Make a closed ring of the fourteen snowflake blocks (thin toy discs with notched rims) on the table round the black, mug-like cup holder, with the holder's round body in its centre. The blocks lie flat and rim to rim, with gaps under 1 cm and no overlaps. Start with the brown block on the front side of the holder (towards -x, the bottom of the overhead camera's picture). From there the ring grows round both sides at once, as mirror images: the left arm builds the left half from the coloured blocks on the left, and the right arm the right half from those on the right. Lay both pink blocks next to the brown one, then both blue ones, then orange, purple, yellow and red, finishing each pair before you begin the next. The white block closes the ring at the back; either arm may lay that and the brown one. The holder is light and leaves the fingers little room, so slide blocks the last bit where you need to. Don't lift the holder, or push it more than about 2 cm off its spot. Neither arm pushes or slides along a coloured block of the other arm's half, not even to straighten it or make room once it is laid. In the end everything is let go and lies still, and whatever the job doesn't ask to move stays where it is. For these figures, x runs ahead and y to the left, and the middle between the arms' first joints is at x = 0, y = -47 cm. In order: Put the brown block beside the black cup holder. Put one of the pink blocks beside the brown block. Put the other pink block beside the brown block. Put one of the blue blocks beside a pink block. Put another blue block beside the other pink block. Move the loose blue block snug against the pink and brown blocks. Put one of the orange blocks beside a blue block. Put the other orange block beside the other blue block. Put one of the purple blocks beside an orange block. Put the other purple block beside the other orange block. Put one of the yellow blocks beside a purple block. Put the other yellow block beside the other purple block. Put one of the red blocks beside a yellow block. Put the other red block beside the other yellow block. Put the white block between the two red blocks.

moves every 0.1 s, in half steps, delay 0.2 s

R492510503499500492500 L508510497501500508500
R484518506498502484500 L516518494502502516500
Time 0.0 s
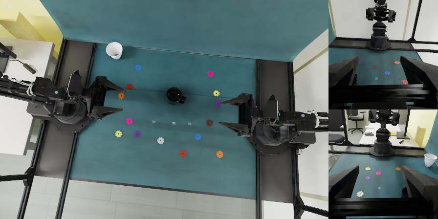C575 R549690299400500508508496600064 L465686310599495490490493401064

R469540515494506462500 L533542491506502538500
R458548518491508447500 L547554485508504556500
R458560524489510435493 L549566483509504567493
R464564526487510429493 L543572484510504573493
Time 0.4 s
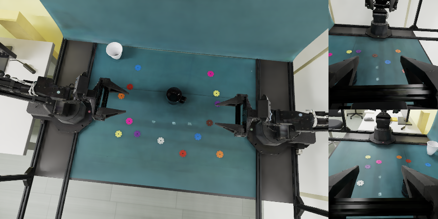C575 R545699300403522509509498600064 L469695309598518490491493401064

R476564525486512427492 L529572485512506577492
R486564522486512425495 L519568486512506577495
R500560518486510425494 L503564490510504575494
R508556517486510427500 L493562491512504575500
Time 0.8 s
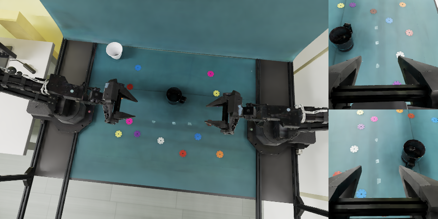C575 R541714303425565511514500599054 L474712307577563490491495400054

R520552514485510427494 L483560492512506575494
R525550508485510427500 L477558494512504575495
R531548505485510429494 L472554497511504571494
R533542505485510435500 L470550497511504567500
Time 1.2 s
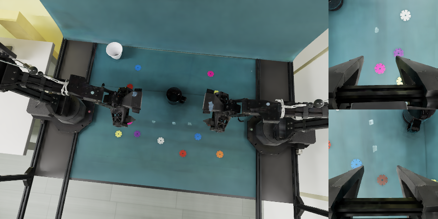C575 R544727305465593507519500598047 L471726306537593494491497400047

R524528504489508453500 L476532498509502549500
R515514505493506469500 L486516497505502532500
R508524503495504488500 L492524497503502514500
R508542501 L494542497
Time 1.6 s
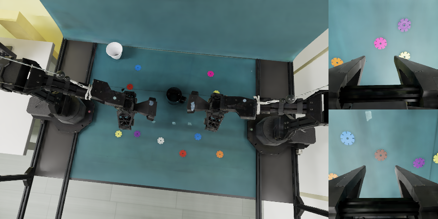C575 R550734305497600502523499597043 L465735307504600499490499400044

R508540503 L494540497
R508532501 L492534497
R506514501 L494514497
R504502502 L496502498
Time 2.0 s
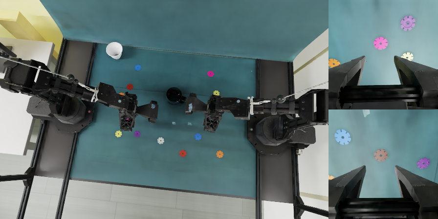C575 R551742305500600500524500597043 L464742307500600500490500400044

R502496502 L498496496
R500492502 L500494496
R500494502 L500494496
R502492502 L500492496
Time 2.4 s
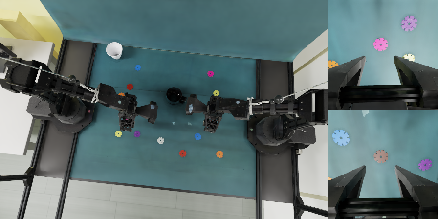C575 R551743305500600500524500597043 L463744307500600500490500400044

R502492502 L498494498
R500492502 L500494498
R500492502 L500494500
R500494502 L500494500
hold
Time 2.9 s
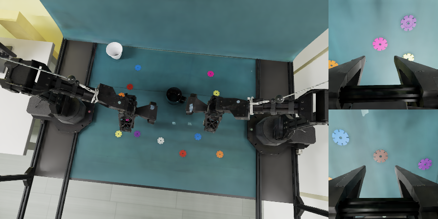C575 R551743305500600500525500597043 L463744306500600500490500401044

hold
hold
hold
hold
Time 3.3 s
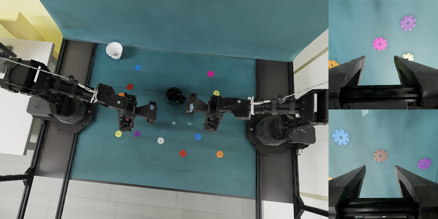C575 R552742305499600500525500597043 L463743306501600500490500401044

hold
R500530500 L502514500
R500560498 L502528500
R500570496502500498500 L504560500
R502566496 L504586500
R514556495 L504566500
R523550492 L502534500
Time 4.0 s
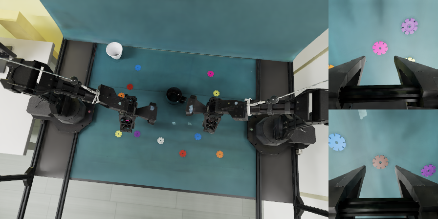C575 R551751305499600501525500597043 L464751306502600500490500401044

R525542489 L488528501
R523536490 L476536502
R513526493 L474538505
R509516493 L478534504
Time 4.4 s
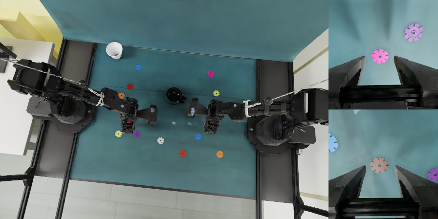C575 R555758305498600501525500597043 L463756306502600500490500401044

R505512493 L484524504
R501510494 L492514501
R503510494 L494510503
R504510496 L496508500
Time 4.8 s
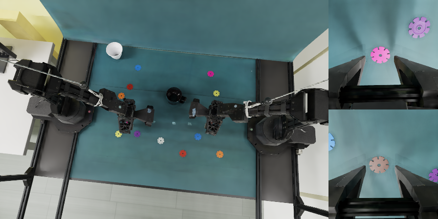C575 R556759305498600501525500597043 L460759307502600500490500401044

R504506496 L496508500
L496508502
L498506502
hold
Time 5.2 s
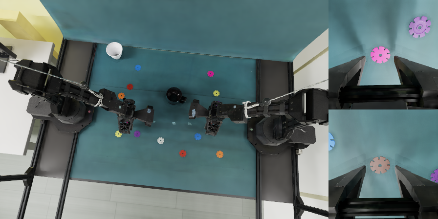C575 R556759304499600501525499597043 L460760307502600500490500401044

hold
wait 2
R504506500
R506512499
R504512500
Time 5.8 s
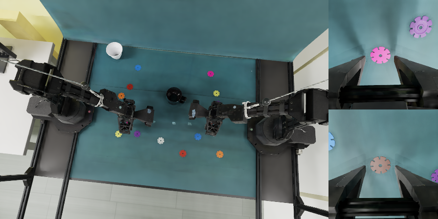C575 R556760304500600501525499597043 L460760307501600500490500401044

R502512500
R500508500
R500506500
R500504500
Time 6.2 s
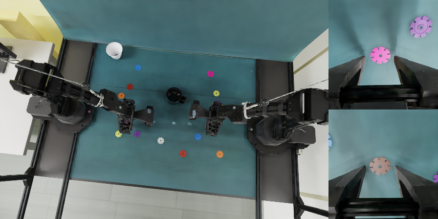C575 R557762304500600501525499597043 L460760307501600500490500401044

R500506500498500498500
R498506500
R498506500
R500508500500500498492
R500506502500500498492
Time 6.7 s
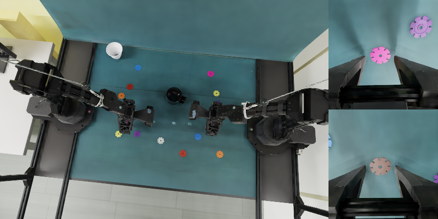C575 R557762304500600501524499597043 L460760307501600500490500401044

R500506502500500498491
R501506506500500498494
R501506506
R501506506
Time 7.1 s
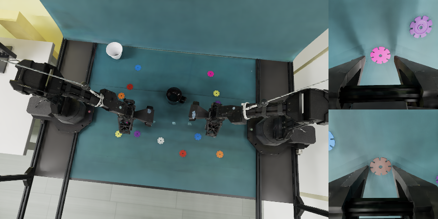C575 R557762303500600500524500597033 L460760307501600500490500401044

R501506506
R501506506
R501506506500500500494
R501508506500500498494
R501506506500502498495
R501506506500500500505
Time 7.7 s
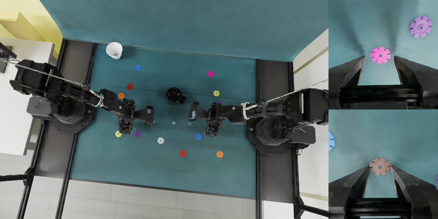C575 R557762303500600500524500597031 L460760307501600500490500401044

R501506506
R503492506
R501476506
R489460509500506504500
R467446513503512510500
R426454522506526517500
R398470528506536523500
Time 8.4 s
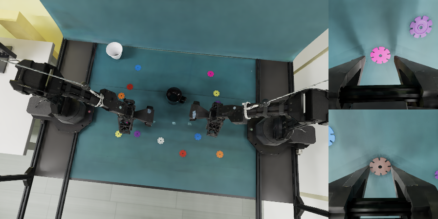C575 R556758303501600500526500597031 L460760307501600500490500401044

R377482533509544525500
R367488536513546525500
R359490535515546525500
R358490531517544524500
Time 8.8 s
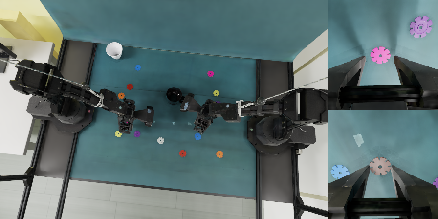C575 R541756307491599505548500588031 L460760307501600500490500401044

R378488527516536522500
R400486522514528519500
R429494515509514511500
R447500509505504508500
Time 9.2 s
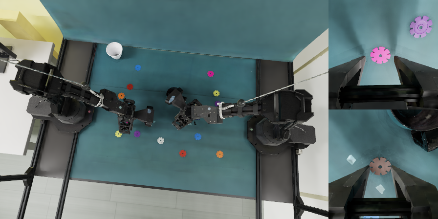C575 R520757312483597517570499571031 L460760307501600500490500401044

R463504508503500506500
R469504507503500506500
R475496507501500506500
R479488506501498506500
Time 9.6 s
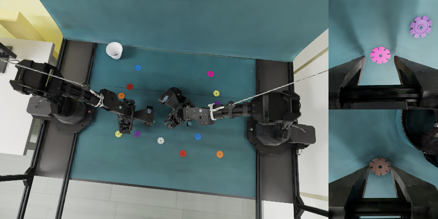C575 R513760313483596521573499568031 L460760307501600500490500401044

R484484506501500506500
R484482506501498506500
R484482506501500506500
R486482505503500506500
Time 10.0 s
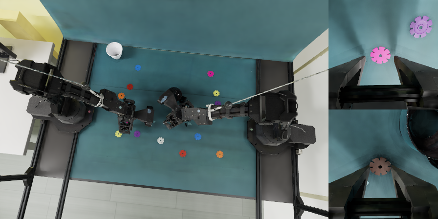C575 R513761313483596520573499568031 L460760307501600500490500401044

R488484505
R492486505
R494490503
R496492504
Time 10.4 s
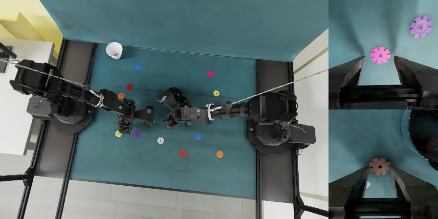C575 R511760313481596521573499568031 L460760307501600500490500401044

R498490502
R498490502
R498494500
R498496500
hold
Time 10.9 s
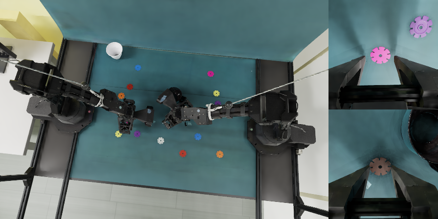C575 R511759313480596521573500568031 L460760307501600500490500401044

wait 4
R502508498 L496506498
R502514500500500498500 L494510499
R506518501 L496512498
R506518499 L496512500
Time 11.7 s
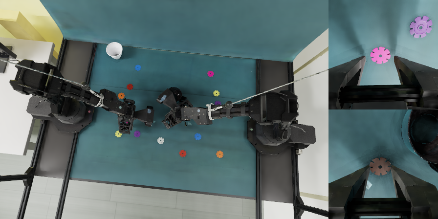C575 R511759313480595522573500568031 L460761307501600500490500401044

R506518499499500494514 L494512501
R508518497499500494511 L496510500
R508518499497500494506 L494510501
R508520499 L496510498
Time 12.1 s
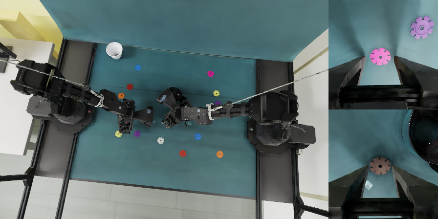C575 R510759313479595522573500568042 L460762307502600500490500401044

R506504499500500498500 L496508498
R504490500 L496508498
R520472502 L496506498498502502491
R532456503498498498500 L496506500500502502491
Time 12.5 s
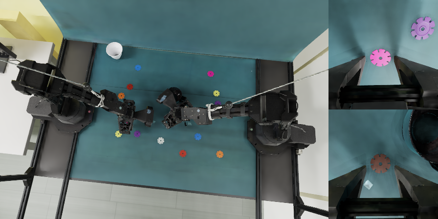C575 R511759313480596521573500568042 L460762307502600500490500401044

R568444515494500497500 L496506500500500502490
R602446530491502493500 L496506498500500502494
R619468558489504491500 L498506498498500502493
R620488574489504489500 L496506498498500502494
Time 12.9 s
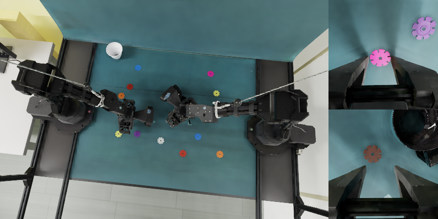C575 R517752314481596519573500569042 L460762307502600500489500401033

R608502593487504487500 L494508497498500504495
R597504603487504487500 L496506498
R582504612487506489500 L494506499
R572504617487506489500 L496506496500500502506
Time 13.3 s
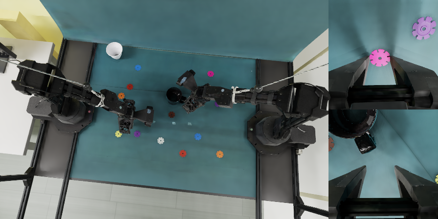C575 R536749329487598514573500568042 L460762307502600500489500401031

R564504618487504489500 L496506496
R559508623487504489500 L496506496
R558508615487504489500 L496506498
R559508609487504489500 L496506496
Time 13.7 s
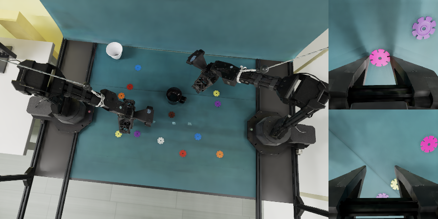C575 R548748351494599508574499567042 L460762307502600500489500401031

R548530576489502491500 L496506496
R535552549491502495500 L496508496
R516550518494498497500 L496506498
R502540504 L496506496
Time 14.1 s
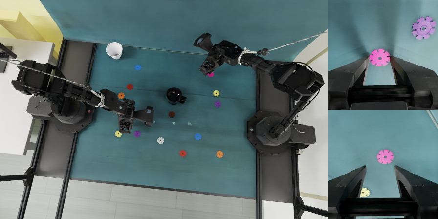C575 R558750369499600502576499565042 L460762307502600500489500401031

R501530494 L496506496
R507528489 L496506498
R508530483 L494508497
R510534481 L496506496
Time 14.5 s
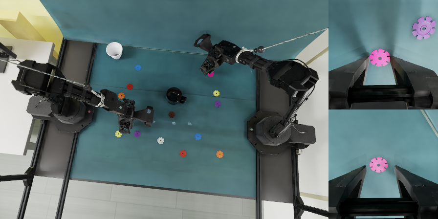C575 R559756371500600502575499566042 L460762307502600500489500401031

R508528483 L498506498
R507522487 L496506496
R505516487 L496506498
R505514487 L496506498
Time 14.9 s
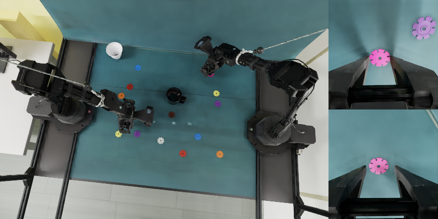C575 R560758370500600502575499566042 L460762307502600500489500401031

R505514487 L496506496
R505514487 L494508499
R505512489 L496506498
R501508494 L496506496
R500504498 L496506496
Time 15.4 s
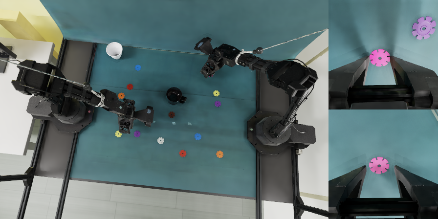C575 R561759369500600501575499566042 L460762307502600500489500401031

L496506496
L496506496
L496506498
R499504494 L498492498
R501510490 L500476500500502500500
R499512492 L514458503500498496500
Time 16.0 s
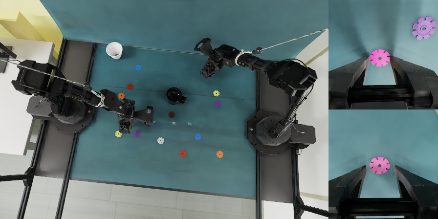C575 R561760369500600500575500566042 L460762307501600500489500401031

R497510494 L533444505499494492500
R496510496 L568456515499486488500
R498512496 L595470524498476482500
R496510498 L614486533500470480500
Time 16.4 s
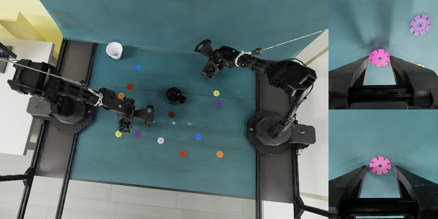C575 R561762368501600500575500566042 L461757307501600500490500400031

R496514496498500500500 L624490534500468480500
R498516498 L628492535502468480500
R496518498 L630490537502468478500
R498520496498500498493 L610490529502474482500
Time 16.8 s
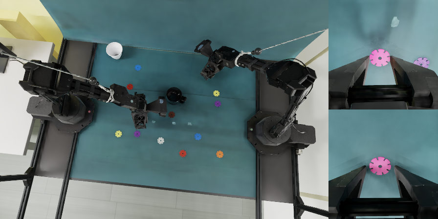C575 R561762368500600500575500566042 L479756312511599501508500400031

R498518496498502498493 L591488525502480484500
R498514496498500498491 L568500515503488490500
R498514496498500498494 L551510511501496492500
R499512494498500498492 L539512506501498494500
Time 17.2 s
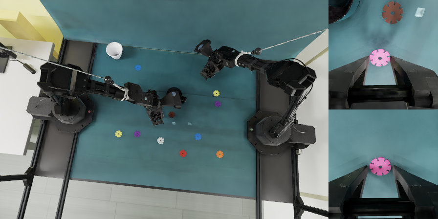C575 R561762368500600500575500566035 L496757317519598504524500403031

R499510494498500498494 L533510505501500494500
R501512494498500498495 L527500505
R499512494498500498495 L519492504
R498510496498500498495 L517488504
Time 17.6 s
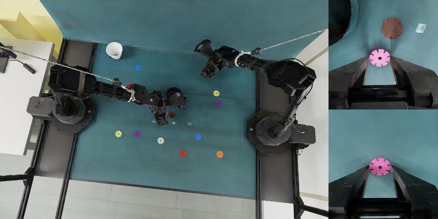C575 R561762368500600500575500566031 L500761317519598505524500403031

R499512494498500498505 L515488505
R499512494 L515486505
R499512494 L514488503
R499512494 L512488503
R499512494 L508492503
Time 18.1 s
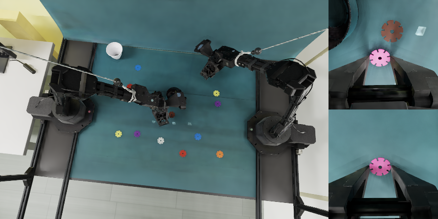C575 R561762368500600500575500566031 L501760317520598505524500403031

R500510496 L504494502
R500510496 L502496502
R500512496 L502496502
R500510496
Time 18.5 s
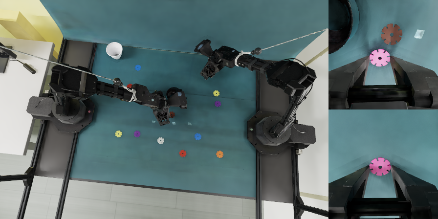C575 R561762368500600500575500566031 L502760318521598505524500403031

R499512494
R500510496 L500496498
R499510494
R500510496
R499512494
R499510494
R502510496
R500510496 L502504500
R499512494 L502512500
R499512494 L502514502
R499512494 L498514500
R499512494 L496514502500500504514
R500510496 L494514503500500504511
R499512494 L494516503500498504506
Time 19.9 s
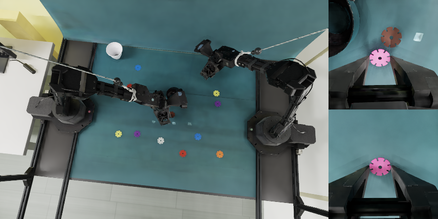C575 R561762368500600500575500566031 L503760318523597505524500403033

R500510496 L494516503
R499510494 L496514502
R499510494 L496512502
R499512494 L496508502
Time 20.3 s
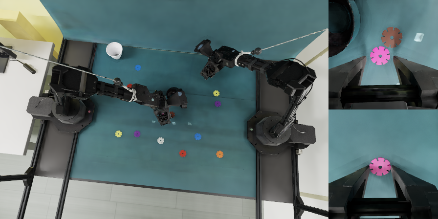C575 R561762368500600500575500566031 L502760318522597505525500403042

R499510494 L498504502
R502490498 L498490502
R500470498500500500500 L498478500498502500500
R490452485502500502500 L493462513
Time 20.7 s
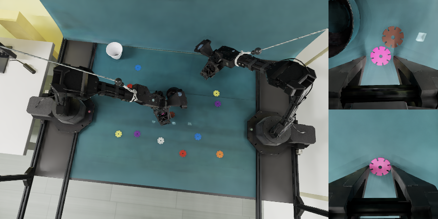C575 R561762368500600500575500566031 L502761318520598506525500403042

R475436476509498507500 L493446527498502498500
R450446439515494513500 L476452565498500502500
R434466402518492516500 L459470593498500504500
R419482376520490520500 L444484616497498508500
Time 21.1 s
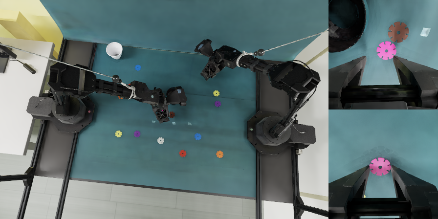C575 R560757364500600500575500566031 L500758321518598504524500403042

R414486364522488522500 L433490628497498510500
R412488362522488522500 L431492628497498510500
R412488364520488522500 L432490626497498510500
R404488371520486522500 L430492624497498510500
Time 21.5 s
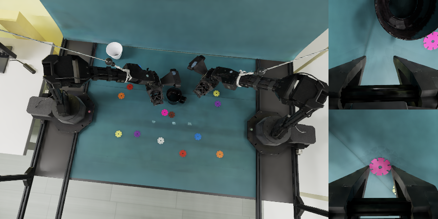C575 R545755340488599512571500570031 L490756345512599503524500403042

R399488376520486522500 L432492624497498510500
R412488406518488520500 L440490621497500510500
R427492431514490515500 L446492616497500510500
R445502471509494509500 L460498584497500508500
